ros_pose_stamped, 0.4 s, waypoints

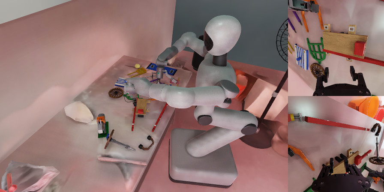R 369 -71 98, 8 59 -81, 1 81 59, 26. L 513 51 145, 1 -50 -86, -9 86 -50, 55. Camera 349 975 1016, 8 -74 -66, -99 -11 0
right_pose: {position: {x: 0.3691, y: -0.0706, z: 0.0979}, orientation: {x: 0.019, y: 0.950, z: 0.309, w: 0.036}}
right_gripper: {position: 0.0264}
left_pose: {position: {x: 0.5133, y: 0.0507, z: 0.1450}, orientation: {x: 0.044, y: -0.964, z: 0.261, w: 0.005}}
left_gripper: {position: 0.0549}

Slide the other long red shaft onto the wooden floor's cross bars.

right_pose: {position: {x: 0.3431, y: -0.0597, z: 0.0960}, orientation: {x: -0.182, y: 0.939, z: 0.271, w: 0.110}}
right_gripper: {position: 0.0271}
left_pose: {position: {x: 0.5020, y: 0.0682, z: 0.1422}, orientation: {x: 0.260, y: -0.931, z: 0.250, w: 0.060}}
left_gripper: {position: 0.0551}
